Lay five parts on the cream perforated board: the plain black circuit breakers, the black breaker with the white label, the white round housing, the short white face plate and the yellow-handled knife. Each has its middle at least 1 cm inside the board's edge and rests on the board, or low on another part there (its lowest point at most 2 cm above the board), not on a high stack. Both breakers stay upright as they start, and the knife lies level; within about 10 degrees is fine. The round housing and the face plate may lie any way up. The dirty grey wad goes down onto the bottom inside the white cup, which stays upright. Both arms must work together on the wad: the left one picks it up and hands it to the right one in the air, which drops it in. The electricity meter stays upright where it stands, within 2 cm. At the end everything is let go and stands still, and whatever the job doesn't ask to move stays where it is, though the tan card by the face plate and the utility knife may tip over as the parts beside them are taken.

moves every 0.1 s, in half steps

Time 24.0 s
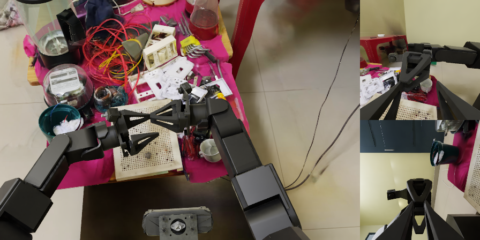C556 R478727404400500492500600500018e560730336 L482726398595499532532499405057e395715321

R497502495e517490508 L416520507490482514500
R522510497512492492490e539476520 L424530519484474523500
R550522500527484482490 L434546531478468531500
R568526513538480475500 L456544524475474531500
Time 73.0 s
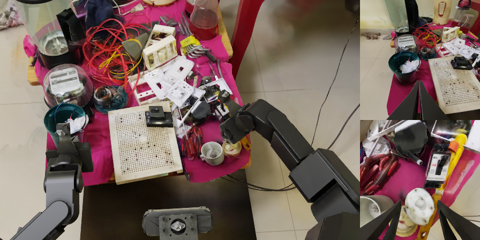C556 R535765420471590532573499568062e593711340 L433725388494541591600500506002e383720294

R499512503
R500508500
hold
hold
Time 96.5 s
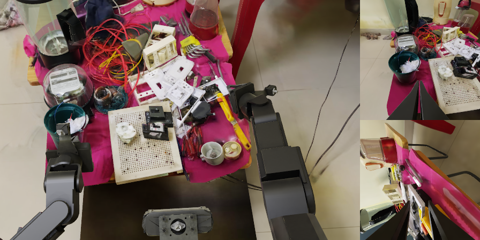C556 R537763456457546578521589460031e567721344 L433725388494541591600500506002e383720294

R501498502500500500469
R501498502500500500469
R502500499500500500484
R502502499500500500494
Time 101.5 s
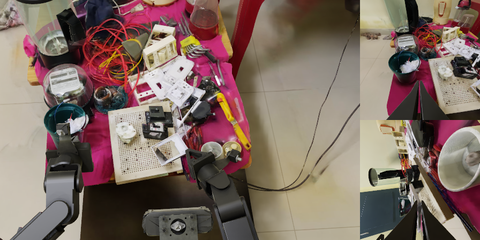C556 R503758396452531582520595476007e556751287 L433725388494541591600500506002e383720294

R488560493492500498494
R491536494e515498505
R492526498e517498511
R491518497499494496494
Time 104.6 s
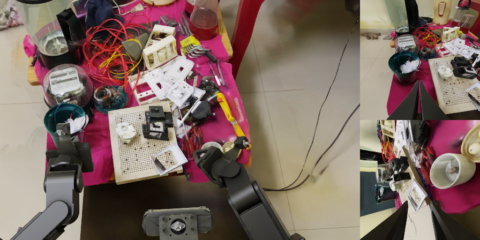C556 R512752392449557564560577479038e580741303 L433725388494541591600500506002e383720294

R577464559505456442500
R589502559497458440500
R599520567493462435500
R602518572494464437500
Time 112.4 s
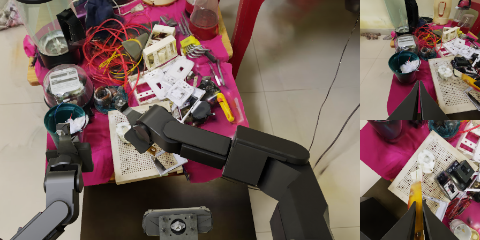C556 R467742396472591529564495577011e557701360 L433725388494541591600500506002e383720294

R432586487501490494500
R483622497497500492500
R509644499495506492500
R510608493496504493500
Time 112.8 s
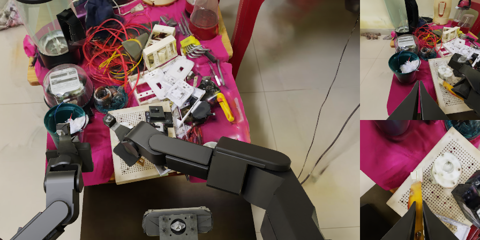C556 R462760396472591529563494578011e549705358 L433725388494541591600500506002e383720294

R503562493497502495500
R493528493
R491520494
R497518495
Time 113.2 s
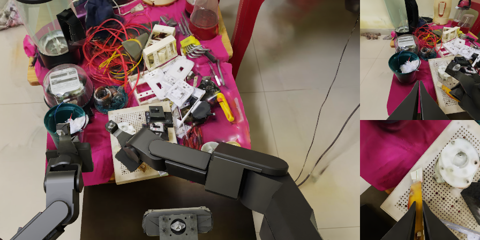C556 R462765395472592529563494578011e548708356 L433725388494541591600500506002e383720294

R498516497
R498512497
R497512495
R497512495
R497512495
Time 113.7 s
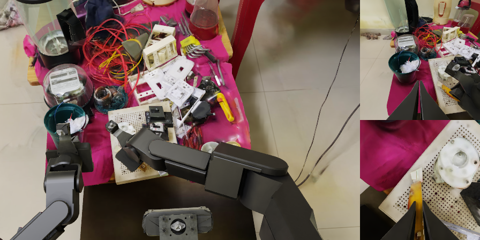C556 R462765396473592529563494578011e547708356 L433725388494541591600500506002e383720294

R497510495
R498508497
R499506496
R501504497
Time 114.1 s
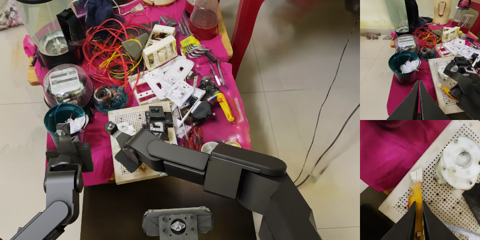C556 R462766395474592529563493578011e547708356 L433725388494541591600500506002e383720294

R501504497
R499502498
hold
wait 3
R500500500500500500522
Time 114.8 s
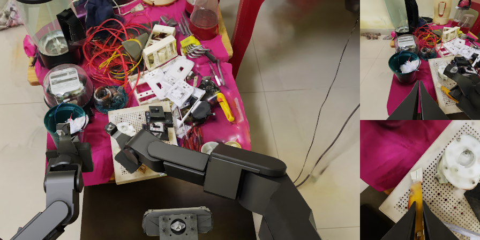C556 R462767395474592529562494578014e547708356 L433725388494541591600500506002e383720294

R500500500500500500522
R500500500500500500515
hold
hold
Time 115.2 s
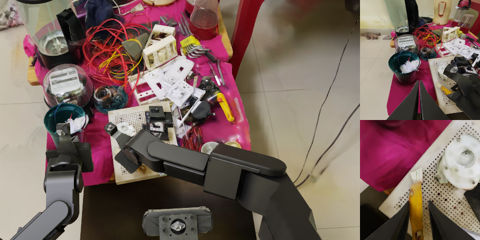C556 R462767395474592529562494578031e547708356 L433725388494541591600500506002e383720294

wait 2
R502486499
R505472497
R502420499501506502500
R499374498503512505500
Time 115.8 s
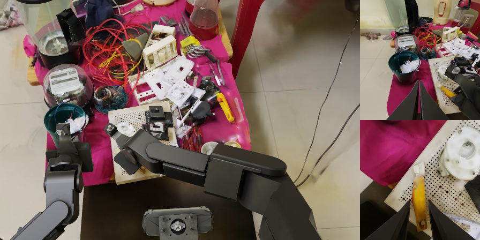C556 R463765392477594526565494576031e547708356 L433725388494541591600500506002e383720294

R532358534507516510500
R567368561509518513500
R616420582504524509500
R635454586502524506500
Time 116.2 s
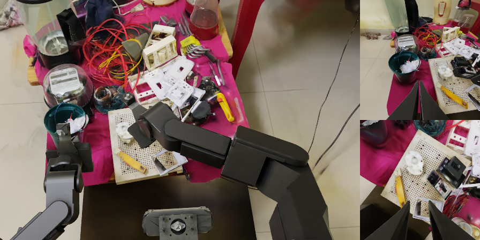C556 R477744403477592532576496565031e559700360 L433725388494541591600500506002e383720294

R627474591502524506500
R612478598504524507500
R586500606503524505500
R566520608501522504500
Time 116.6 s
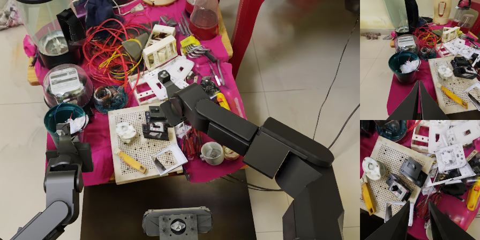C556 R495744420478590537583498555031e569698359 L433725388494541591600500506002e383720294

R551540603499522503500
R536546598499522503500
R513542563497514502500
R505536537498508501500
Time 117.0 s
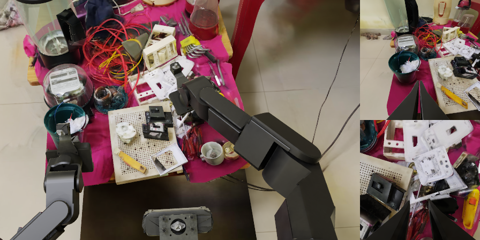C556 R500754434480590539588499547031e563698360 L433725388494541591600500506002e383720294

R504524521
R504520514
R501508509
R502498506
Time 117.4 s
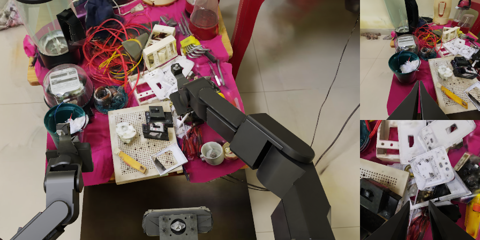C556 R500758436481590539589499546031e560698361 L433725388494541591600500506002e383720294

R501492504
R501492504
R502490506
R502490506
R502496503
R502498503
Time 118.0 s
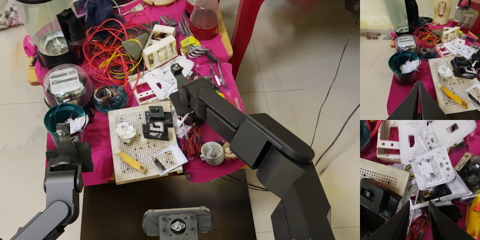C556 R500758436480590539589499546031e560698361 L433725388494541591600500506002e383720294

R502498503
R501496502
R500496500
R498496501
R498496501
R498496501
R500496500
hold
hold
R496498501
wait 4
R501504502500500500481
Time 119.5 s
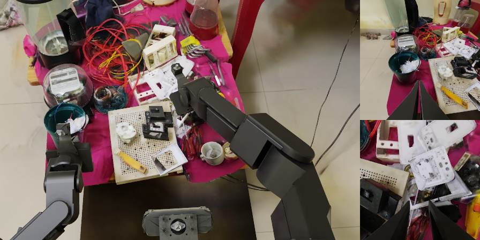C556 R500758436480590539589500546027e560698361 L433725388494541591600500506002e383720294

R501510502500500500481
R501516502500500500491
R501522502
R501522497
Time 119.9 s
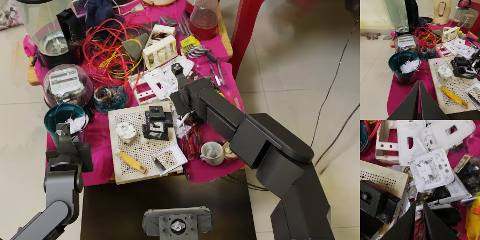C556 R500758437480589540589500546013e560698361 L433725388494541591600500506002e383720294

R499522496
R499526496
R501530497
R499530496
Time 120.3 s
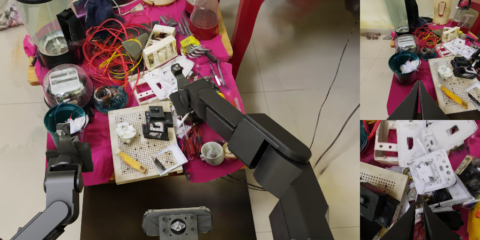C556 R500760438479589540589500546013e558698361 L433725388494541591600500506002e383720294

R501526494
R501524494
R501528497
R501532497
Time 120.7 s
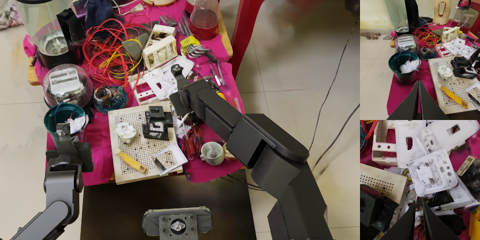C556 R499761439479589541589500546013e557698361 L433725388494541591600500506002e383720294

R502532496
R504526495
R506522498
R505518504
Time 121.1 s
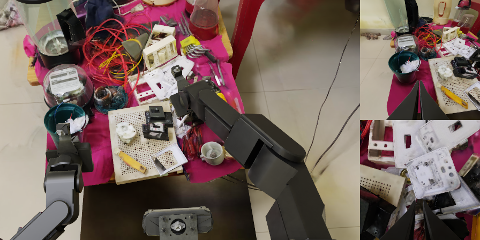C556 R500764440479589540589500547013e555698361 L433725388494541591600500506002e383720294

R503516505
R505516504
R508512509
R511512510
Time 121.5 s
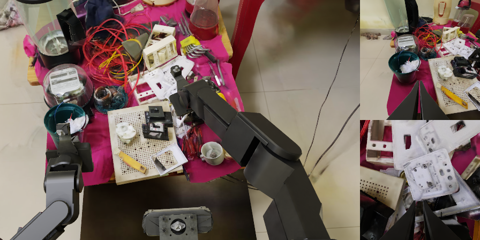C556 R499765441478589540588500547013e553697362 L433725388494541591600500506002e383720294

R512512511
R513510513
R515510512498504497500
R513512506498504497500
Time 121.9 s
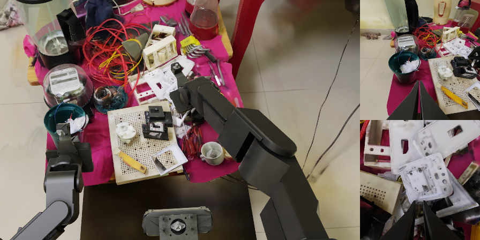C556 R499764443478589540588500547013e550695363 L433725388494541591600500506002e383720294

R512512500
R511512498
R511512498
R511512498
R511512498
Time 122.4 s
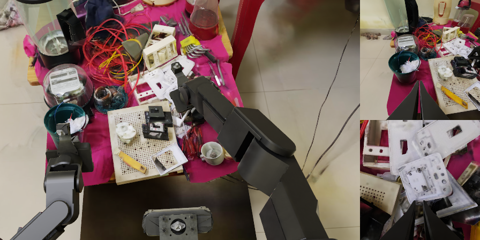C556 R500764444479589539588500547013e549695363 L433725388494541591600500506002e383720294

R511512498
R506508498
R504504499
R503502501
hold
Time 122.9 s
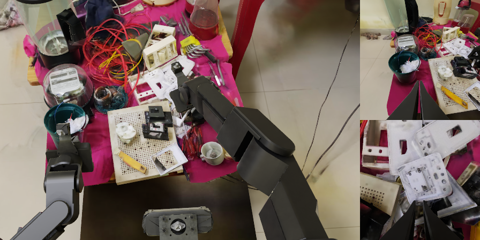C556 R500764444479589539588500547013e549695363 L433725388494541591600500506002e383720294

hold
hold
hold
R503496501503510501494
R504488499508520502494
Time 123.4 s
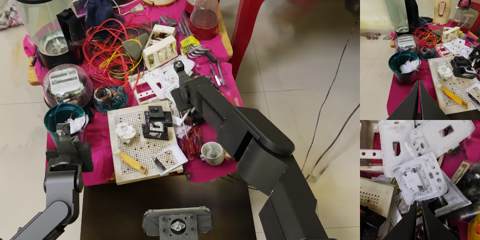C556 R502764445483589543592498539006e549695363 L433725388494541591600500506002e383720294

R492488491509516506500
R484490487513514508500
R485488491515520509500
R487492492514518510500
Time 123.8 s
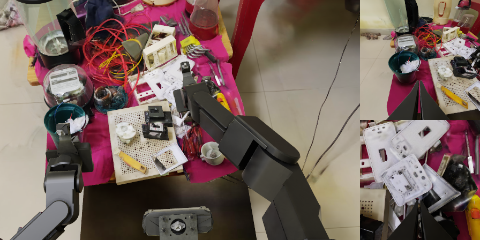C556 R504763445490585552597497523003e553700361 L433725388494541591600500506002e383720294

R491494497513516508500
R492496498509510506500
R485502495503502505500
R483508497
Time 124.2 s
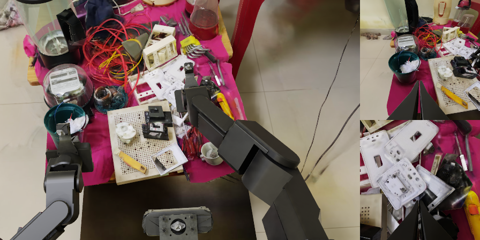C556 R506763446492582557599498516003e553702360 L433725388494541591600500506002e383720294

R483508497
R488508493
R487506492
R487506492
R487506492
R487506492
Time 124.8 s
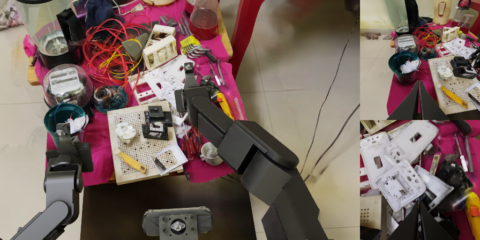C556 R505763446492581558599499515003e552702359 L433725388494541591600500506002e383720294

R488506493
R488506493
R488506493
R492504496
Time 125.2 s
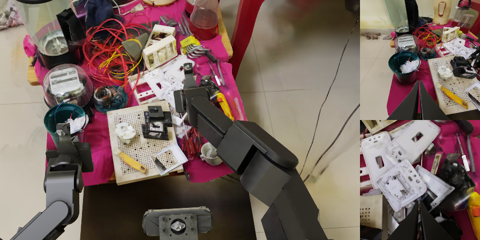C556 R505763446491581558599499516003e552702359 L433725388494541591600500506002e383720294

R495504496
R498502497
R498502497
hold
R498496497498492501496
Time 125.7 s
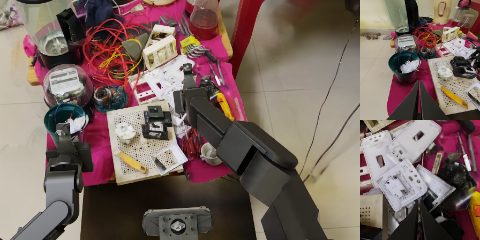C556 R504764445490582557599500517001e552703359 L433725388494541591600500506002e383720294

R498490497498486501500
R506482501502486499500
R517468511503486498500
R512466514506484498500
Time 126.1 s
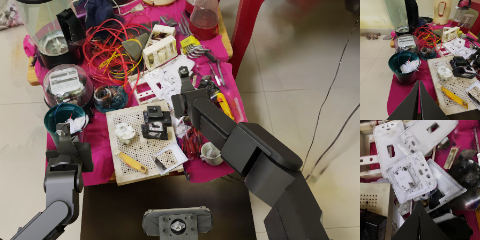C556 R502765442484583553596501528000e555703359 L433725388494541591600500506002e383720294

R505462516506482498500
R499462513504480499500
R501464516506486498500
R503462519507488500500
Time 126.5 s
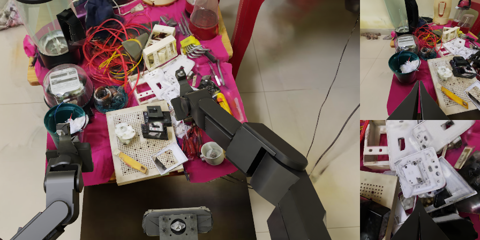C556 R500765440477584549592502540000e557703359 L433725388494541591600500506002e383720294

R499460520507486500500
R500462519506488498500
R500462519506486498500
R504464521507490500500
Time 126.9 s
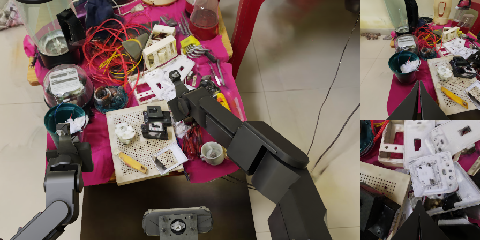C556 R496764438471584546586502551000e558702359 L433725388494541591600500506002e383720294

R508466523507494500500
R509470521506492498500
R504470521506490498500
R505472523506490498500
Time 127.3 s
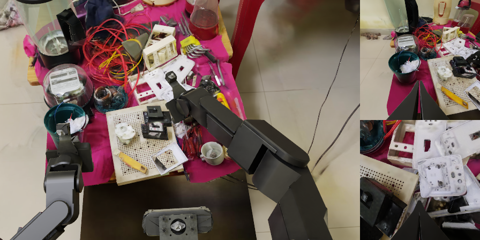C556 R494764437467584543582502558000e558701360 L433725388494541591600500506002e383720294

R508472523506494498500
R507474522506496498500
R502474518506492498500
R500474519506492498500
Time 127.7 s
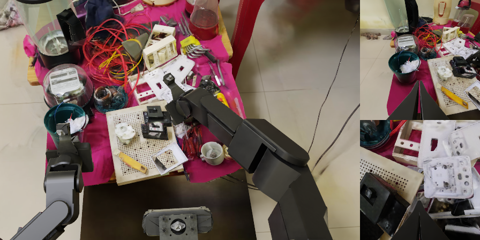C556 R493765436465584541578502563000e558700360 L433725388494541591600500506002e383720294

R502474521507492500500
R500472522507494500500
R503478522506498498500
R502480525506500498500
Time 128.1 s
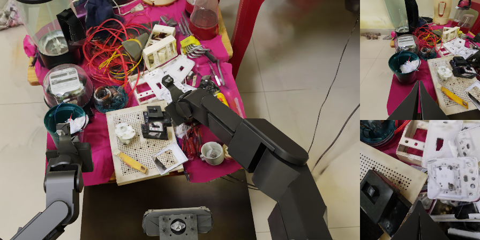C556 R492766436462584539575503566000e557700360 L433725388494541591600500506002e383720294

R501482523506500498500
R504476524506502498500
R508472523506502498500
R508472523506502498500
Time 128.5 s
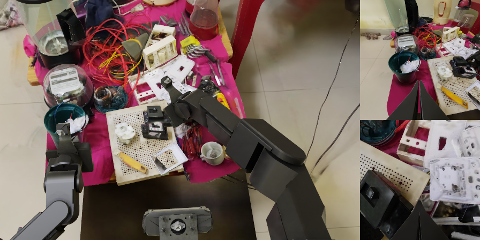C556 R491767435462584539575503566000e556700360 L433725388494541591600500506002e383720294

R506470524507500500500
R505470523507500500500
R508472523506502498500
R508476519
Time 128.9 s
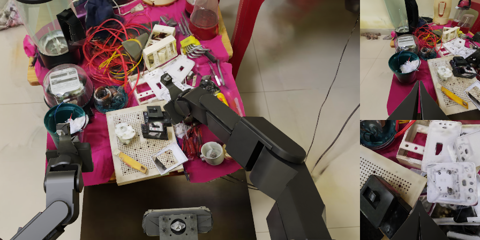C556 R491765437462583541575501566000e556699361 L433725388494541591600500506002e383720294

R506486513
R503498505
hold
R504500502
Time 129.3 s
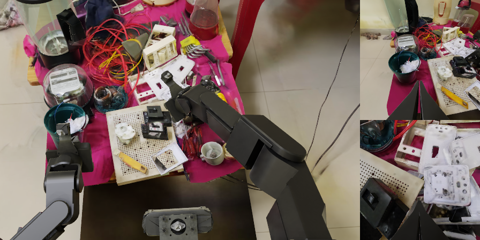C556 R492764438463583542575501566000e556698361 L433725388494541591600500506002e383720294

hold
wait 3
R500504500
R500510500
R503514501
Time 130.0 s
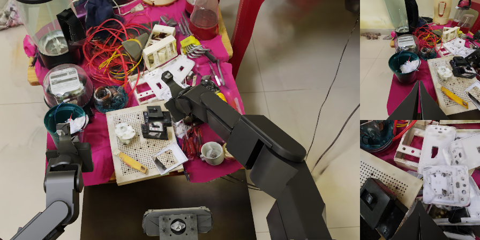C556 R492764439463583542575500566000e556698361 L433725388494541591600500506002e383720294

R503518501
R496520498
R494516494
R496514493
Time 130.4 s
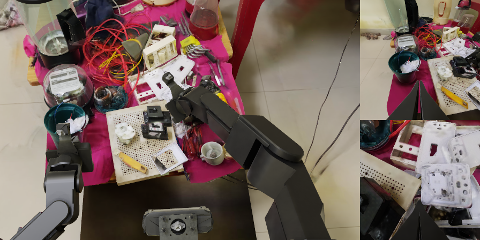C556 R492766439463583542575500566000e554698361 L433725388494541591600500506002e383720294

R498516494
R498514494
R497512495
R494510494
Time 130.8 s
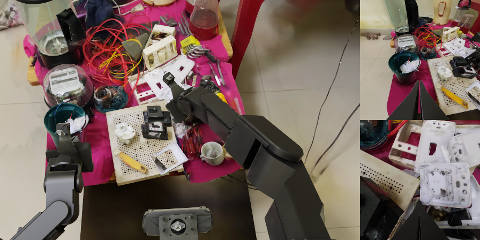C556 R493767440463583543576500566000e554698361 L433725388494541591600500506002e383720294

R496510493
R496510493
R496508493
R497506495
R498504497
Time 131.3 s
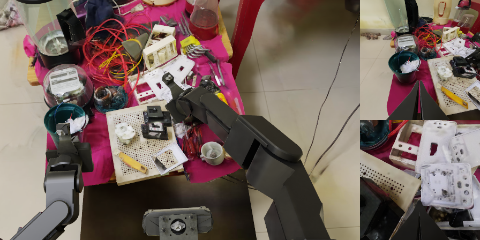C556 R492767439463583543575500566000e553698361 L433725388494541591600500506002e383720294

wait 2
R499500503
R502500506
R503500508
R505502508
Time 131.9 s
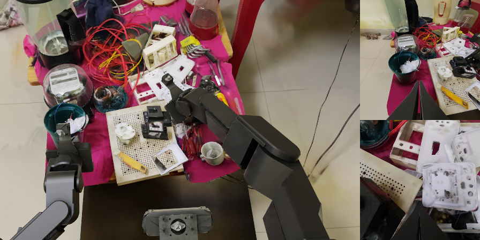C556 R492768439463583542575501566000e552698361 L433725388494541591600500506002e383720294

R510500512
R516498513
R522496515
R525494517
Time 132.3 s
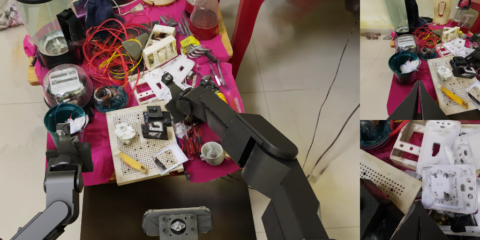C556 R492768440462583541574501567000e551697362 L433725388494541591600500506002e383720294

R528494520
R528492520
R519494514
R515494512
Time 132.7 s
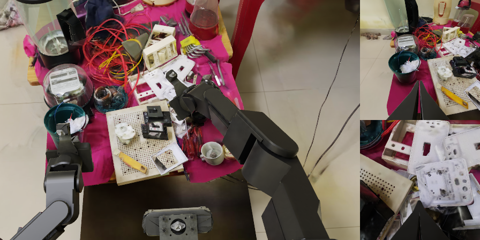C556 R495767442463583541575500567000e551696363 L433725388494541591600500506002e383720294

R516492513
R516492513
R517492515
R516492513
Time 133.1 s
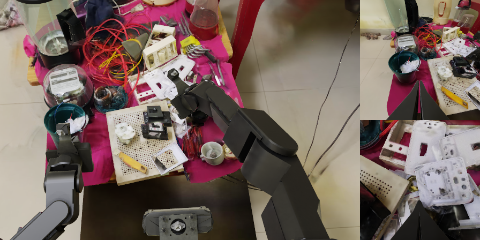C556 R496767443463583541574500567000e551695363 L433725388494541591600500506002e383720294

R517492515
R517492515
R513492513
R510494508
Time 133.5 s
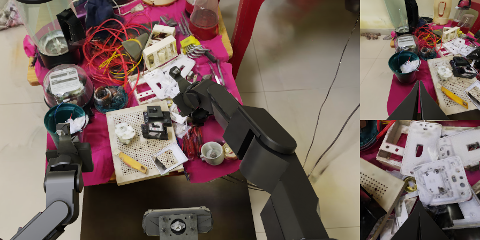C556 R498766445463583541575500567000e550693364 L433725388494541591600500506002e383720294

R509496506
R508496504
R508496504
R506496506
R502496503
R505496504
R504498502
hold
R498484497
